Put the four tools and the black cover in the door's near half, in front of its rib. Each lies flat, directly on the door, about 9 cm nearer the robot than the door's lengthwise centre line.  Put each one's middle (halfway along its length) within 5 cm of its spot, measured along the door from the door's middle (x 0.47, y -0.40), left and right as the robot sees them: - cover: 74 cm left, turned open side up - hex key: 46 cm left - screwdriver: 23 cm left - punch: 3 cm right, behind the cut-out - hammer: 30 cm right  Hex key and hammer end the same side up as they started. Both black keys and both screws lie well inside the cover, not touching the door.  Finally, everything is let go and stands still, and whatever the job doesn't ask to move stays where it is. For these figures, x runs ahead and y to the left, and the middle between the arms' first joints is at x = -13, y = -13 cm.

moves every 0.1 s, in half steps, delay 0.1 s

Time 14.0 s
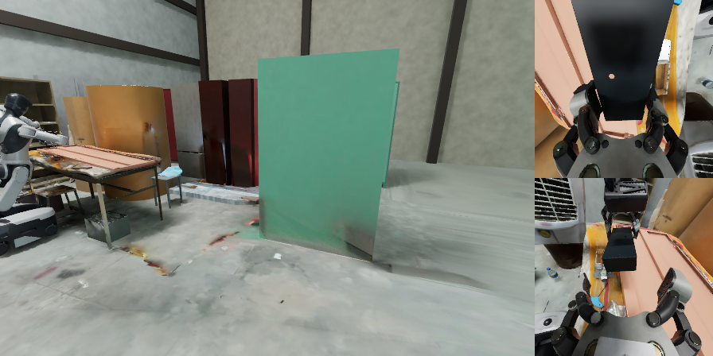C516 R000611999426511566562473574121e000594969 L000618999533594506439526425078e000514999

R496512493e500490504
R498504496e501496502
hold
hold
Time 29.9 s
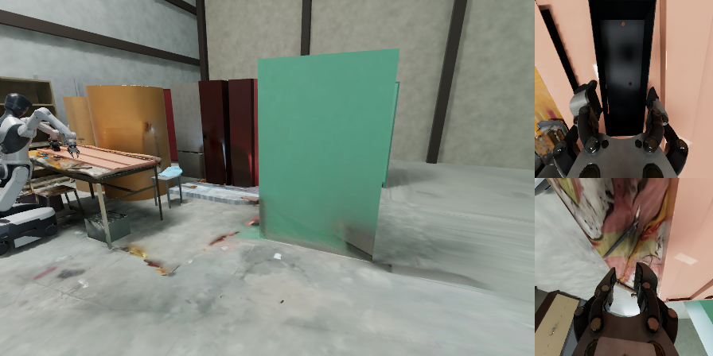C516 R000646949509599493570499571032e000519933 L000645999467591526563501578078e000547999

R505502488 L496506502
R503502492 L498504501e512502498
R499502494 Le512500498
R497504495 L496500500
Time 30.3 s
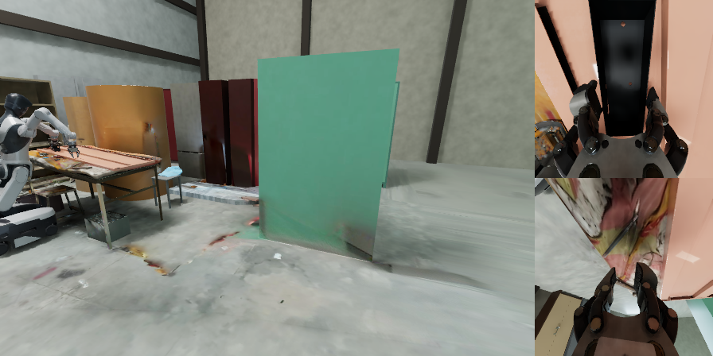C516 R000646948509599493572498570032e000519933 L000646999467591526562500578078e000548999

R497504495 L496502500
R498502496 L497504499
L497502499
L497502499
L497504499
L497502499
L497502499
L497502499
L497502499
L497502499
L497502499500500500525
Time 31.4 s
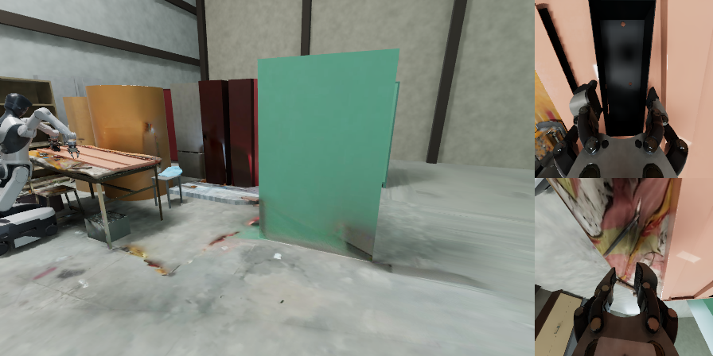C516 R000646948509599492572499569032e000519934 L000645999466591526563501578078e000548999

L497502499500500500525
L497502499500500500521
L499502498500500500505
hold
